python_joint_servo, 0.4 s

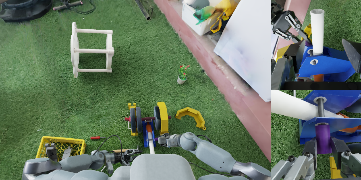R joints -48 35 -31 110 -7 -21 -33, 295 -82 163, 18 50 -85, 96 10 26, 22. L joints 44 -25 61 -101 44 -19 -24, 186 40 208, 19 -92 -34, -52 20 -83, 57. Camera 63 58 1472, 43 2 -90, 3 -100 -1
right.servo_j([-0.839, 0.604, -0.546, 1.928, -0.114, -0.359, -0.580])
right.gripper.move(0.022)
left.servo_j([0.763, -0.444, 1.065, -1.759, 0.776, -0.333, -0.427])
left.gripper.move(0.057)

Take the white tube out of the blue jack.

right.gripper.move(0.000)
left.servo_j([0.766, -0.574, 1.062, -1.760, 0.748, -0.247, -0.340])
left.gripper.move(0.056)
